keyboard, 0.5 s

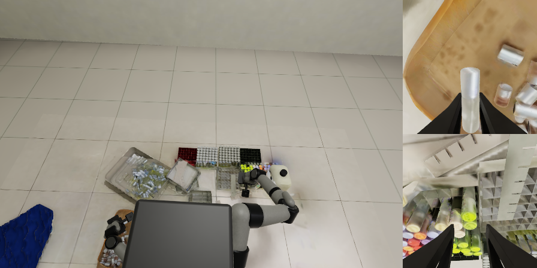R 297 1362 583, 3 97 25, -99 -1 15, 35. L -448 1418 325, 0 96 30, 53 25 -81, 19. Camera 1471, 1 82 57, 100 -2 0

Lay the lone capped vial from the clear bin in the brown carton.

R> x1 L> f10 w1 x6
